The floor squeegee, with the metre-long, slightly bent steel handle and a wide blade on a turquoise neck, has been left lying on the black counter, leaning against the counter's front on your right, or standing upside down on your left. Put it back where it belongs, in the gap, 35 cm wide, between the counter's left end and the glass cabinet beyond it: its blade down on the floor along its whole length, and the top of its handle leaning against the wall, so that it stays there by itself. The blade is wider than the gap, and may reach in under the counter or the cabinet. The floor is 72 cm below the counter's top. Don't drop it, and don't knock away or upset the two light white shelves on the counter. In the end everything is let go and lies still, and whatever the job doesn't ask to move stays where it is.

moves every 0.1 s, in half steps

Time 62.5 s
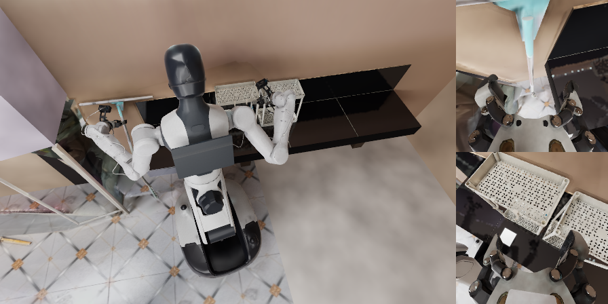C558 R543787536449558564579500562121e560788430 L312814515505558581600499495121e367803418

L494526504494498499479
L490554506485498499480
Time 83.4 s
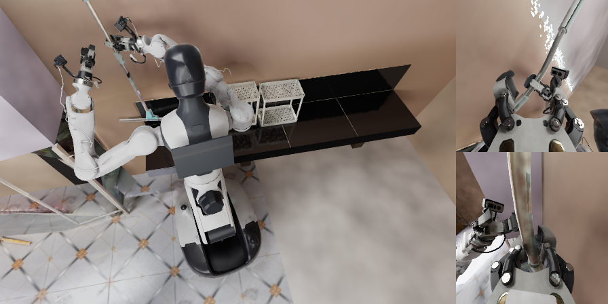C558 R349676520401489499498508600018e473732517 L339669506518447583566444450069e333751391

L523400489506466538500
L529398492504464538500
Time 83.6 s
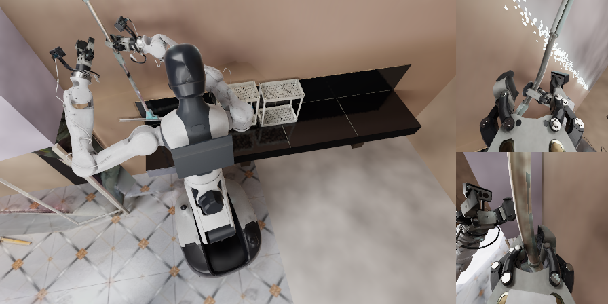C558 R349676520401489499498508600018e473732517 L341659505514449585579455459069e331747394

L528402498502462537500
L531398509500464536500
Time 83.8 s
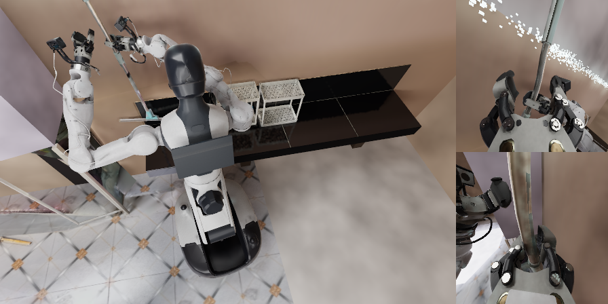C558 R349676520401489499498508600018e473732517 L344650506508450586590466471069e329739398

L530398521497464534500
L527412531497472525500
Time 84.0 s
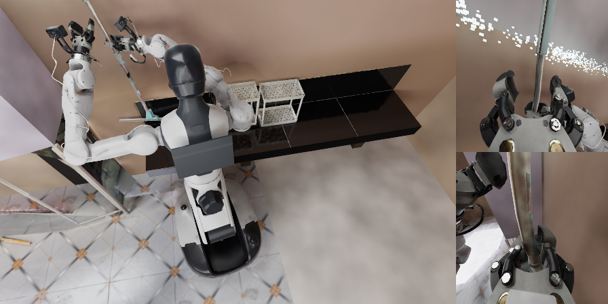C558 R349676520401489499498508600018e473732517 L346640508503452588596476484069e329729402

L521428535498482517500
L510454534497488510500
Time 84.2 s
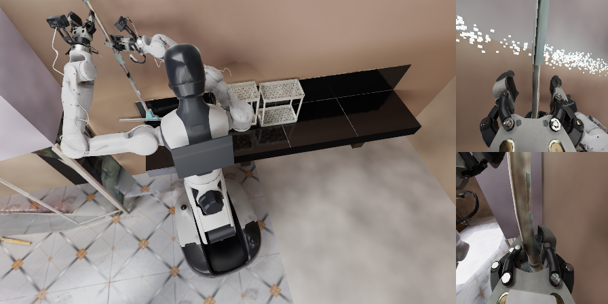C558 R349676520401489499498508600018e473732517 L348634512500453588597480489069e329722405

L504466529499494506500e514444503
L501484516e512464493
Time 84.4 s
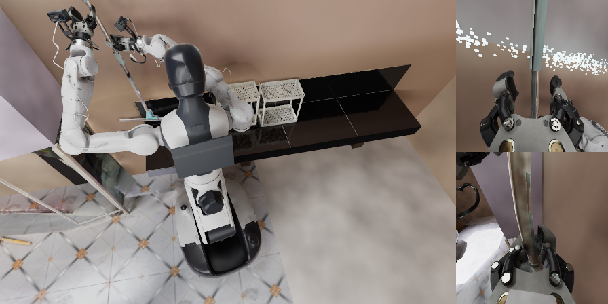C558 R349676520401489499498508600018e473732517 L348632515500453589598482490069e330717405

L496492500
L499494497
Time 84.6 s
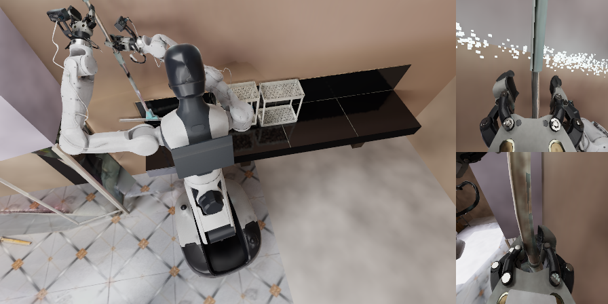C558 R349676520401489499498508600018e473732517 L348631515500453588598482491069e331716405

hold
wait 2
L501488507502502501500
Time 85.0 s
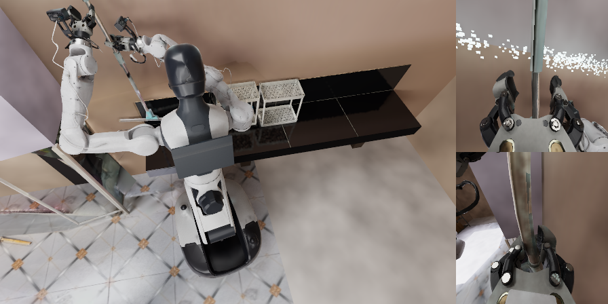C558 R349676520401489499498508600018e473732517 L348630515500453588598483491069e331716405

L502478514504504500500
L501470530504504500500
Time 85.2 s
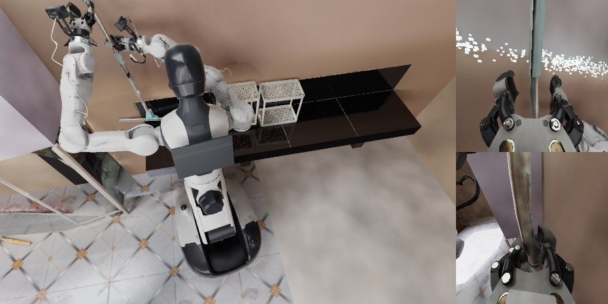C558 R349676520401489499498508600018e473732517 L349627516502451587598483488069e331713406

L501462538506504501500
L502460546504504500500
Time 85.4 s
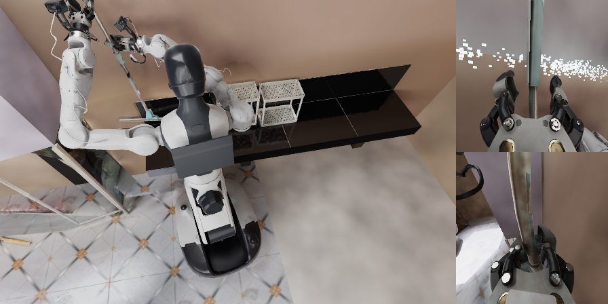C558 R349676520401489499498508600018e473732517 L349623520503449586598483486069e333709408

L501464549502504501500
L500472540
